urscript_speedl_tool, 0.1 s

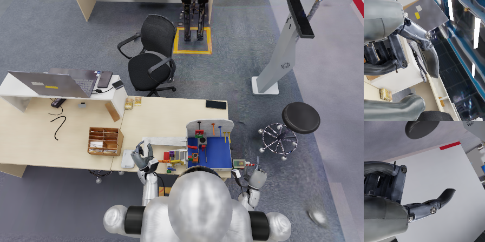R 389 1143 329, 6 51 86, 47 -77 43, 97, tips 54 88 122, 46 202 105, 15 109 55, -1 115 59, -24 114 57. L -205 981 391, 33 -16 93, 76 63 -16, 28, tips 41 -120 92, 44 -145 128, 17 -105 64, 1 -110 63, -23 -110 63. Camera 1316, -1 88 47, 100 1 0

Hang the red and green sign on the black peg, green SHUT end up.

speedl(in_tool([0.000, 0.000, 0.000, 0.00, 0.00, 0.00]), a=5) # right
rq_move(0) # right
set_thumb([0.000, 0.000, 0.000]) # right
set_index([0.000, 0.000, 0.000]) # right
set_middle([0.000, 0.000, 0.000]) # right
set_ring([0.000, 0.000, 0.000]) # right
set_little([0.000, 0.000, 0.000]) # right
speedl(in_tool([0.016, 0.033, 0.121, -0.44, 0.13, -0.42]), a=5) # left
rq_move(184) # left
set_thumb([0.000, 0.000, 0.000]) # left
set_index([0.000, 0.000, 0.000]) # left
set_middle([0.000, 0.000, 0.000]) # left
set_ring([0.000, 0.000, 0.000]) # left
set_little([0.000, 0.000, 0.000]) # left
